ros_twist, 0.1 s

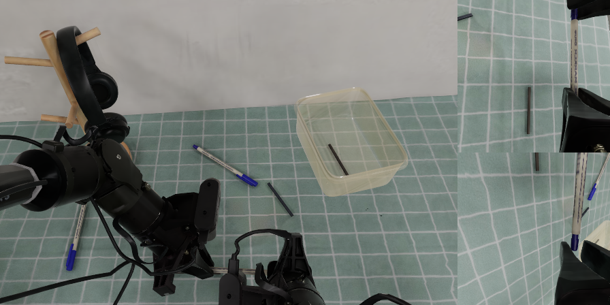R 213 -20 108, 59 2 -81, 81 -7 58, 16. L 229 90 104, -22 -49 -84, -97 8 21, 8. Camera 35 38 641, 60 2 -80, -1 -100 -4

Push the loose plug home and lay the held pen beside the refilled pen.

right_twist: {linear: {x: 0.000, y: 0.000, z: 0.000}, angular: {x: 0.00, y: 0.00, z: 0.00}}
right_gripper: {position: 0.021}
left_twist: {linear: {x: 0.000, y: 0.000, z: 0.000}, angular: {x: 0.00, y: 0.00, z: 0.00}}
left_gripper: {position: 0.000}
